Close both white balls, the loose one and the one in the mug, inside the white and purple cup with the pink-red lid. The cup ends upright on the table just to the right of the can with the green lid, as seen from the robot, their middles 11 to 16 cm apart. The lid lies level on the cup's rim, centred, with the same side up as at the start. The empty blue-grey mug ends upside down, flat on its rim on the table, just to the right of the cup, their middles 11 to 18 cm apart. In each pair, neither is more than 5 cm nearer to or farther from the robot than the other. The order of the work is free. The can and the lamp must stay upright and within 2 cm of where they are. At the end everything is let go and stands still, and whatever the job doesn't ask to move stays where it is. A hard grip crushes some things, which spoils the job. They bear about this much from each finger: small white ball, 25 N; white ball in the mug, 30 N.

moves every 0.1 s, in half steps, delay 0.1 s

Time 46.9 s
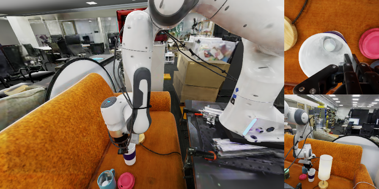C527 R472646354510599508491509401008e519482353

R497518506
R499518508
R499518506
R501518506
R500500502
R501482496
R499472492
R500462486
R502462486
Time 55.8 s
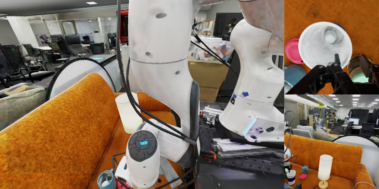C527 R497641302500600510542509409040e527472312

R483376544514474488500
R466378559519462485500
R456386568519454483500
R451410563521450481500
R450434555521448481500
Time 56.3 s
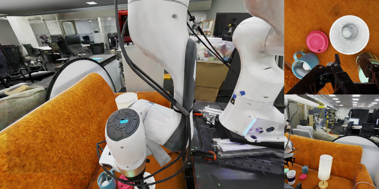C527 R488622311502598521558515420040e530459321

R445466542522448479540
R440492531522446479540
R436518522522446479540
R432540517522448479537
R431564511522448479529
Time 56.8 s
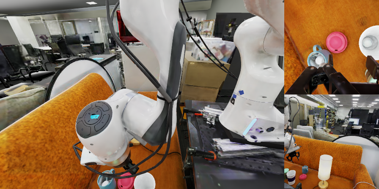C527 R476616320502594535581519445068e530459324

R432580507522448479520
R433592501522448479511
R433598499522450479500
R450580498517462483500
R450582496519462485500
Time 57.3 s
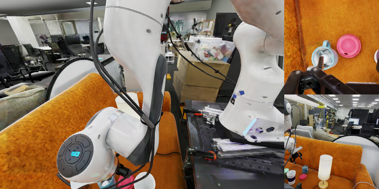C527 R465629322499588547595516472088e524472321

R448584497521458483500
R458568497516466486500
R458576495519462485500
R458578495519460485500
R466566496516466486500
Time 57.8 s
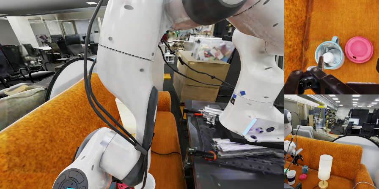C527 R458640322493584554599512495088e520487316

R469566493516468486500
R473562493516468486500
R473556493516468486500
R481546495512476488500
R485540495512476488500
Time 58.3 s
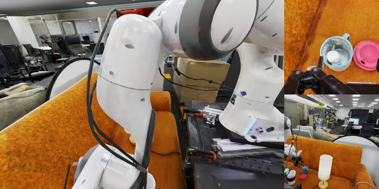C527 R453649321487580559599507513088e520498313

R486536498512476488500
R488532498512476490500
R492532497512478490500
R495530495512480490500
R497528495514476488500
